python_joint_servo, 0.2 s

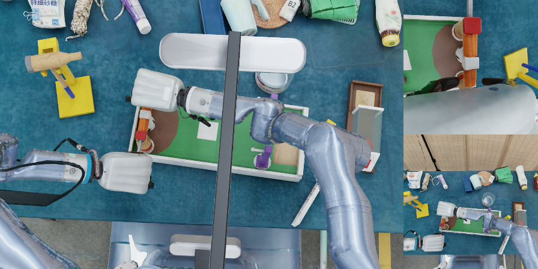R joints 88 -96 8 -54 -106 41 11, 424 154 148, 2 26 -97, 8 96 26, 36, tips -7 93 119, -23 121 145, -25 79 89, -39 79 74, -58 82 68. L joints -57 -52 14 -99 136 59 11, 248 173 132, 0 4 -100, -9 -100 -4, 25, tips 3 96 120, 24 117 143, 24 77 86, 39 75 74, 56 75 66. Camera 32 7 1244, 28 2 -96, 6 -100 0
right.servo_j([1.544, -1.668, 0.132, -0.950, -1.844, 0.707, 0.193])
right.gripper.move(0.036)
right.move_thumb(-0.007, 0.093, 0.119)
right.move_index(-0.023, 0.121, 0.145)
right.move_middle(-0.025, 0.079, 0.089)
right.move_ring(-0.039, 0.079, 0.074)
right.move_little(-0.058, 0.082, 0.068)
left.servo_j([-0.991, -0.914, 0.251, -1.724, 2.369, 1.030, 0.193])
left.gripper.move(0.025)
left.move_thumb(0.003, 0.096, 0.120)
left.move_index(0.024, 0.117, 0.143)
left.move_middle(0.024, 0.077, 0.086)
left.move_ring(0.039, 0.075, 0.074)
left.move_little(0.056, 0.075, 0.066)

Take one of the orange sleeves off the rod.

right.servo_j([1.544, -1.745, 0.116, -0.854, -1.859, 0.732, 0.214])
right.gripper.move(0.037)
right.move_index(-0.023, 0.120, 0.145)
left.gripper.move(0.000)
